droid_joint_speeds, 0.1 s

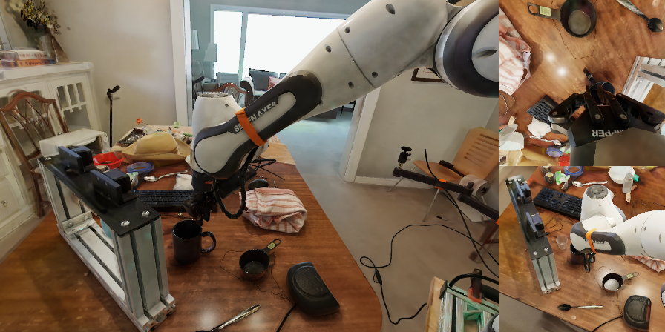R joints 11 29 -1 -104 2 139 2, 664 121 128, 8 2 -100, -12 99 1, 21. Camera 240 495 572, 54 -72 -44, -77 -63 8

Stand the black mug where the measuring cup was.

[-0.01, 0.17, -0.03, 0.41, 0.01, -0.40, 0.15, 0.57]
